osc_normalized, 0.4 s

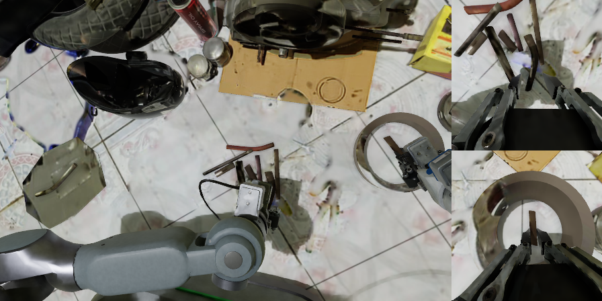R 381 -345 16, 33 30 -90, 69 -73 1, 14. L 212 -60 45, 10 -1 -99, -4 -100 1, 45. Camera 334 -150 864, 0 24 -97, 14 -96 -24

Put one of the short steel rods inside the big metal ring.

[0.001, 0.001, -0.001, 0.000, 0.000, 0.000, 1.00, 0.001, 0.003, -0.006, 0.000, 0.000, 0.000, 0.11]
